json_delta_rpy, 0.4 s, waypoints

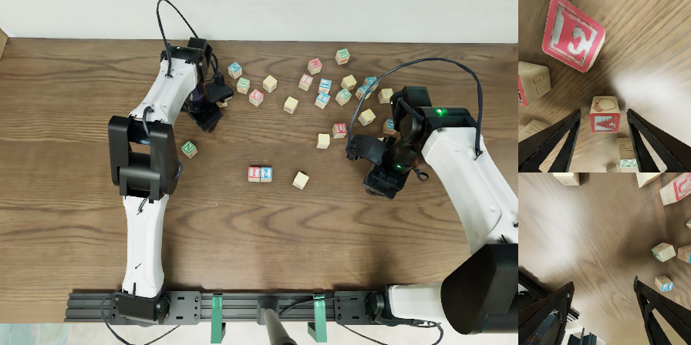R 283 -248 123, -1 0 -100, 87 -49 -1, 79. L 476 173 19, -1 -1 -100, -72 -69 2, 63. Camera 63 34 787, 32 -2 -95, 0 -100 2

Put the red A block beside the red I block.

{"right": {"position": {"x": 0.2, "y": -0.1, "z": 0.0}, "grip": 0.79}, "left": {"position": {"x": -0.9, "y": 6.1, "z": -2.3}, "rotation": {"roll": 0.8, "pitch": 0.5, "yaw": 0.5}, "grip": 0.22}}
